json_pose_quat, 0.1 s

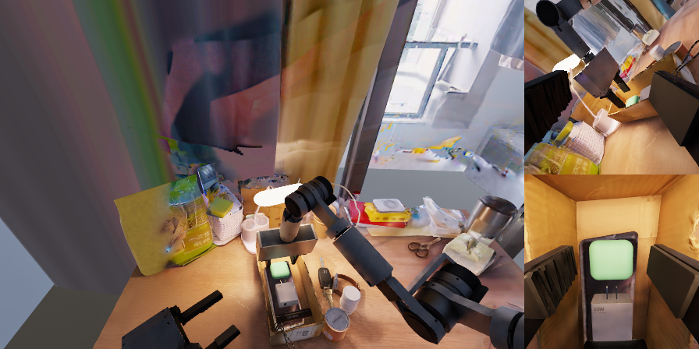R 578 -55 71, 27 4 -96, 18 -98 0, 66. L 374 76 173, 61 -79 5, -46 -40 -79, 72. Base. Camera 123 1 688, 82 -1 -57, -1 -100 0
{"right": {"position": [0.578, -0.055, 0.071], "rotation": [0.010, -0.986, -0.089, -0.139], "gripper": 0.066}, "left": {"position": [0.374, 0.076, 0.173], "rotation": [0.005, -0.422, 0.547, -0.723], "gripper": 0.072}, "base": [0.000, 0.000, 0.000]}

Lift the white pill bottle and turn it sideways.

{"right": {"position": [0.577, -0.055, 0.082]}, "base": [0.000, 0.000, -0.001]}
